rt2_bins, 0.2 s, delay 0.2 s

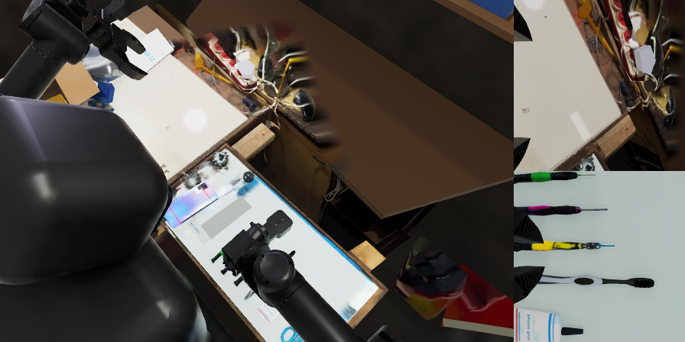R 223 -62 47, -1 -1 -100, 2 -100 1, 25. L 368 545 230, 48 -26 -84, -49 -87 0, 94. Camera 96 -232 970, 33 36 -87, 74 -67 0

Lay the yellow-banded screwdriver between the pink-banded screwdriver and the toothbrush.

0 151 88 132 129 129 129 88 128 128 128 128 128 128 0
